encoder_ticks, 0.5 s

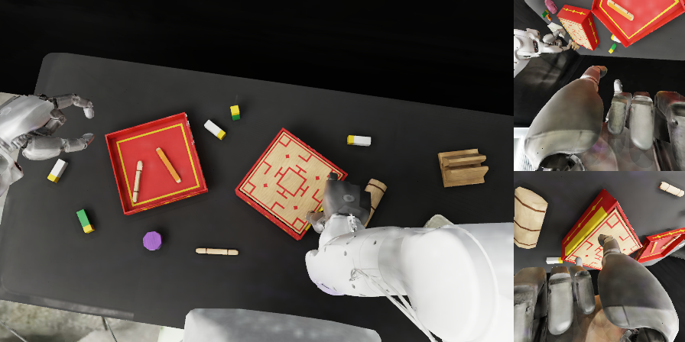R joints 123 8 -70 108 -10 -53 -30, 392 -70 107, 3 8 -100, -89 45 1, 57, tips -55 -61 199, -53 -129 199, -26 -77 96, -8 -80 90, 10 -87 79. L joints -1 -61 105 92 -98 27 17, 433 390 240, 18 -61 -77, 96 29 0, 29, tips -47 77 194, -46 114 194, -25 79 99, -6 81 93, 14 87 84. Camera 257 46 1030, 19 3 -98, 18 -98 0
3443,2137,1246,3276,1931,1440,1708,57,-55,-61,199,-53,-129,199,-26,-77,96,-8,-80,90,10,-87,79,2040,1356,3246,3094,932,2351,2240,29,-47,77,194,-46,114,194,-25,79,99,-6,81,93,14,87,84

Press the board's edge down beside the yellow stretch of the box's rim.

3416,2143,1240,3254,1928,1434,1709,59,-55,-62,199,-53,-129,199,-26,-77,96,-8,-80,90,10,-87,79,2040,1356,3246,3094,932,2351,2240,31,-47,77,193,-46,113,194,-25,79,99,-6,81,93,14,87,84
